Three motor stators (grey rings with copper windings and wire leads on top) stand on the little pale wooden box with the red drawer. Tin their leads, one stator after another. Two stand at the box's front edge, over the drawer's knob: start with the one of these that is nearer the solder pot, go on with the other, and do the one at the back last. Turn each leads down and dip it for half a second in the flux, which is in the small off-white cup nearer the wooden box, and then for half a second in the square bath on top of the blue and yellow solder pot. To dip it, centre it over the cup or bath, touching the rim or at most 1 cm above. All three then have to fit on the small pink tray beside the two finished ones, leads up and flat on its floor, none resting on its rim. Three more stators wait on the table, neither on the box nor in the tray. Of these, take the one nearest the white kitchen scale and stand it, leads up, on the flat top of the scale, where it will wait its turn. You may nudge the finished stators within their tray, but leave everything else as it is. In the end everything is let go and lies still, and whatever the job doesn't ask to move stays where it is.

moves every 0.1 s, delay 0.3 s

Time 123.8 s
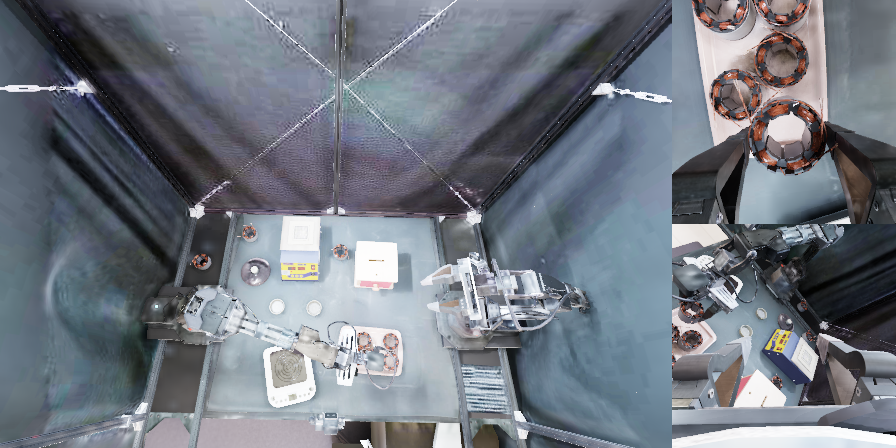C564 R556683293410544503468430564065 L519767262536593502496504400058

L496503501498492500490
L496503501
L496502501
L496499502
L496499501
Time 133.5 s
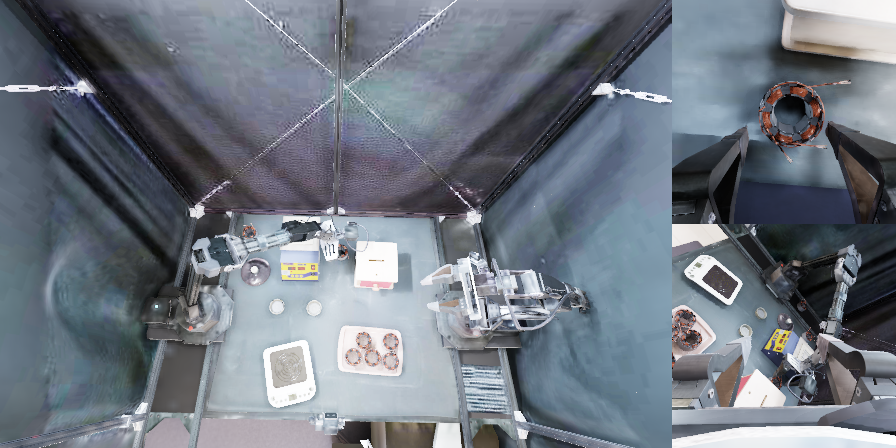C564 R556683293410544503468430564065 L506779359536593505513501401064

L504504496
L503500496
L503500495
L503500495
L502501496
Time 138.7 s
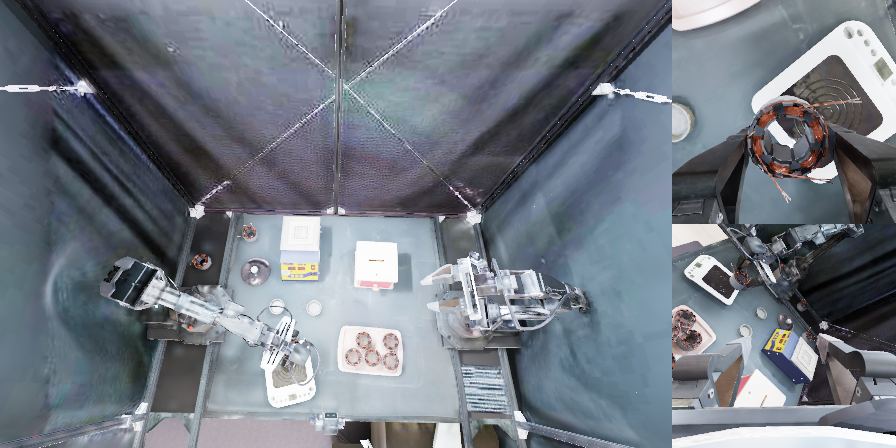C564 R556683293410544503468430564065 L469760265534593486460501408057

L493522490501501501490
L494521491501502501490
L495518493
L497514497
L497514501
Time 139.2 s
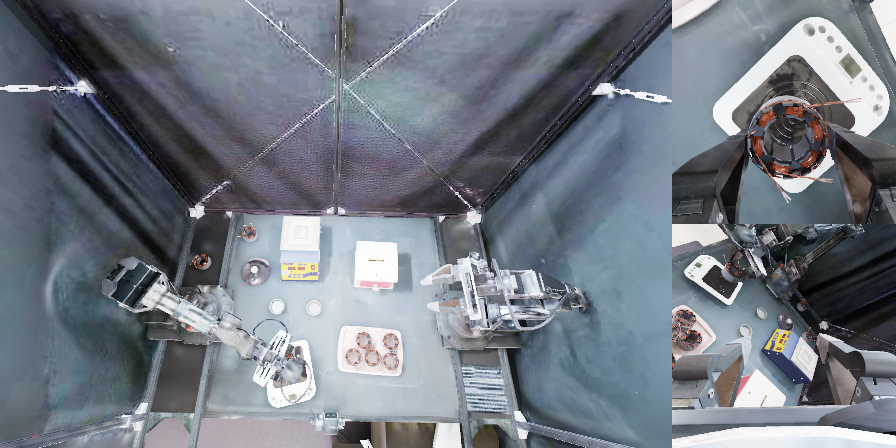C564 R556683293410544503468430564065 L466765256534592483455500411057

L498514502
L498515503
L497515503
L498514503
L498513503
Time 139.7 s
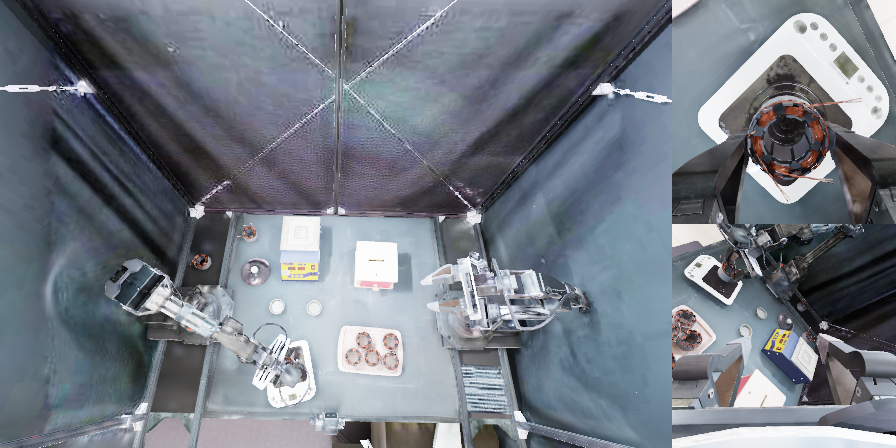C564 R556683293410544503468430564065 L465769254534592483454500411057

L498510503
L498508502
L498506502
L498506503
L498506503
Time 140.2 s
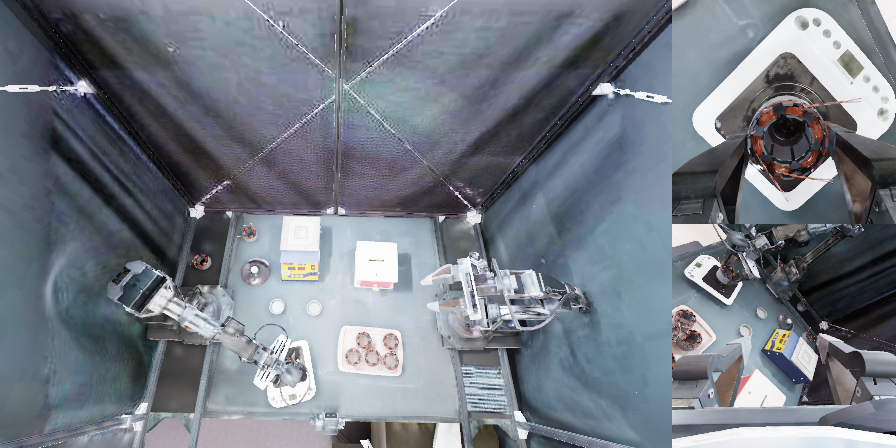C564 R556683293410544503468430564065 L465772254534592483454500411057

L497506503
L498505502
L499502502
hold
hold
hold
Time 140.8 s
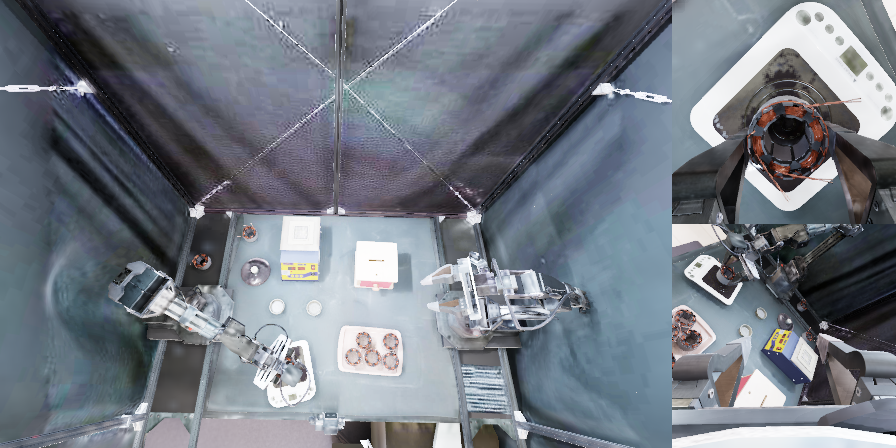C564 R556683293410544503468430564065 L464773255533593483454501411057

hold
L500505500
L500509500
L501511500
L500510499
L501506499
L501502499
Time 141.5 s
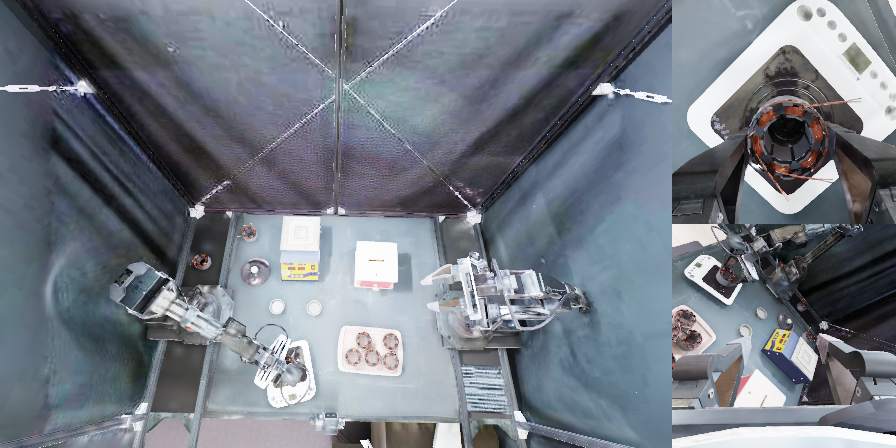C564 R556683293410544503468430564065 L464775255533593484454501411057

hold
hold
L499500500500500500514
L500500500500500500508
L500500500500500500506
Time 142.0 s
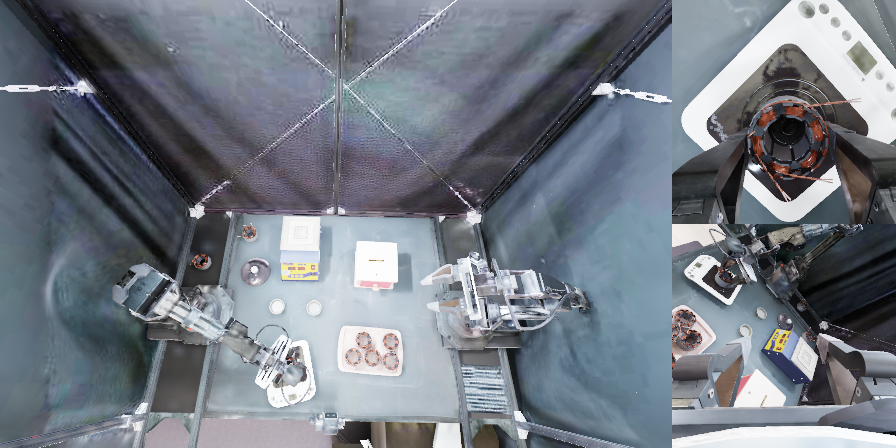C564 R556683293410544503468430564065 L464777255533593484454501411057

hold
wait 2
L494487503
L489473506
L485463509
L483461509
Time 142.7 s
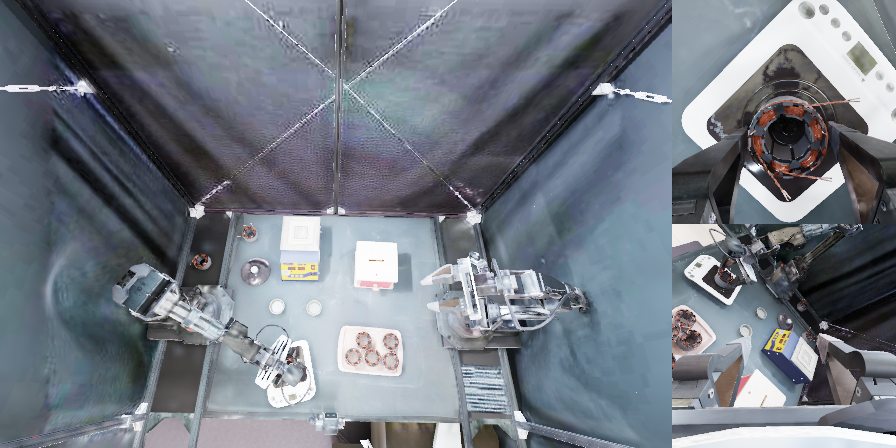C564 R556683293410544503468430564065 L464777255533593484454501411064

L480464510
L478468512
L485479508
L492491504
L497499502
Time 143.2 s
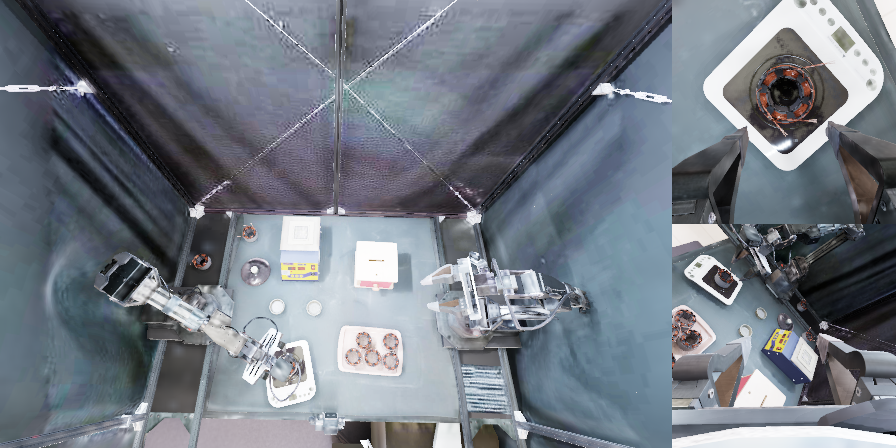C564 R556683293410544503468430564065 L457762259533593484454501411064

hold
hold
hold
hold
hold
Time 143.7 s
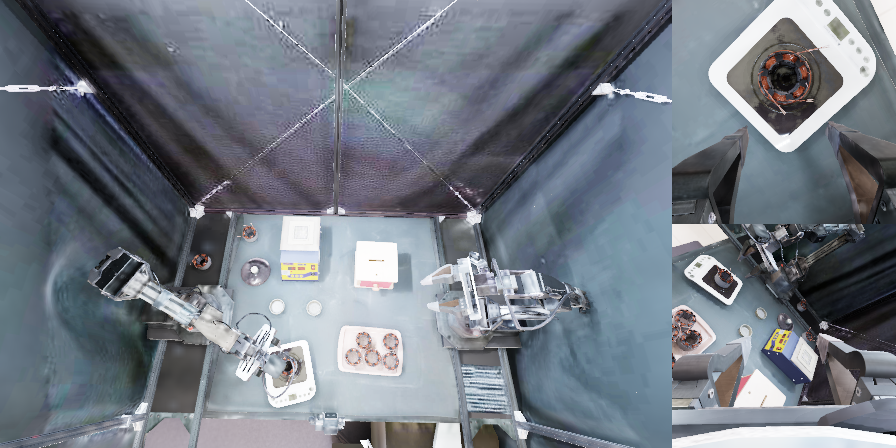C564 R556683293410544503468430564065 L455759260533593484454501411064

hold
hold
hold
hold
hold
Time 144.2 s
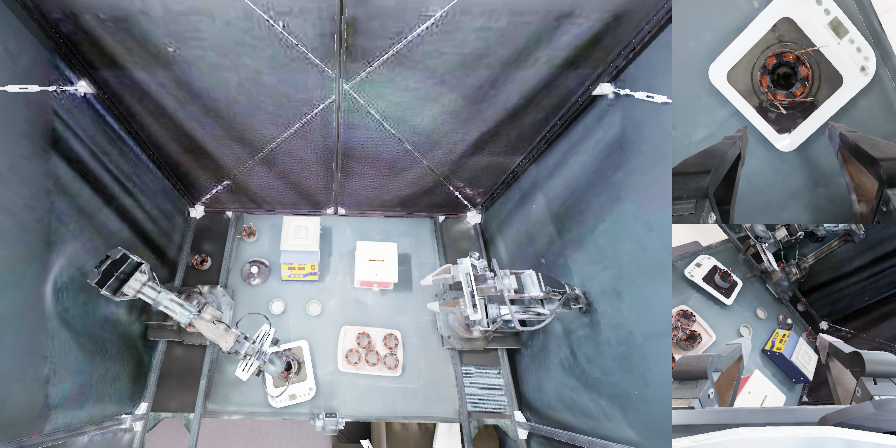C564 R556683293410544503468430564065 L454759260533593484454501411064

hold
hold
hold
hold
hold
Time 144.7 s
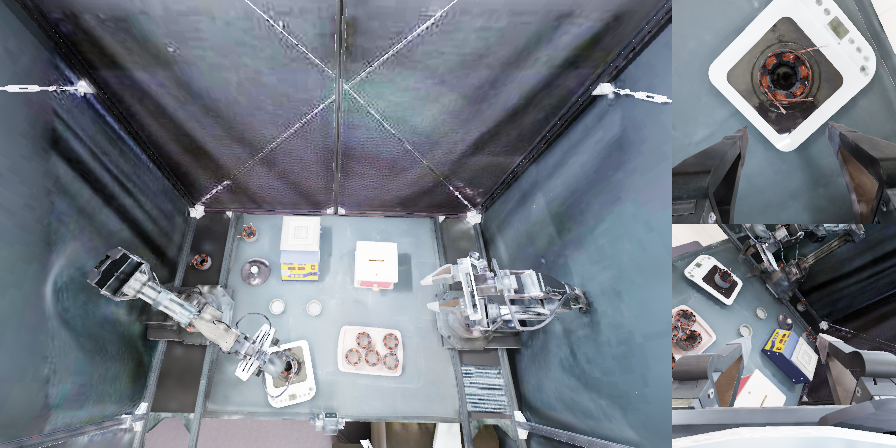C564 R556683293410544503468430564065 L454759260533593484454501411064

done
